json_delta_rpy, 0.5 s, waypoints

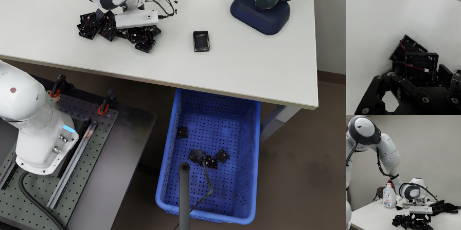R 436 -157 56, -1 0 -100, -43 90 0, 79. Camera -152 -481 831, 37 12 -92, 30 -95 0

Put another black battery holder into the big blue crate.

{"arm": {"position": {"x": -1.5, "y": 0.3, "z": -0.1}, "rotation": {"roll": 0.0, "pitch": 0.2, "yaw": 0.0}, "grip": 0.43}}
